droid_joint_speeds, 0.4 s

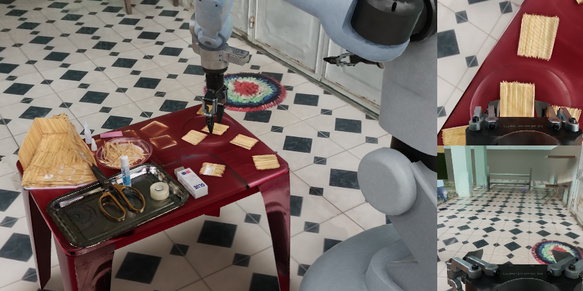R joints -75 81 33 115 7 -24 -6, 537 -232 124, 95 11 -29, 12 -99 2, 103. L joints 133 69 -58 -76 -18 -18 40, 530 208 11, 0 0 -100, -54 84 0, 54. Camera -577 893 793, 71 -45 -55, -53 -85 0

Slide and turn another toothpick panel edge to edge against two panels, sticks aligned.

[0.00, 0.00, 0.00, 0.00, 0.00, 0.00, 0.00, 0.00, -0.06, -0.02, 0.03, -0.17, 0.15, 0.01, -0.09, 0.52]
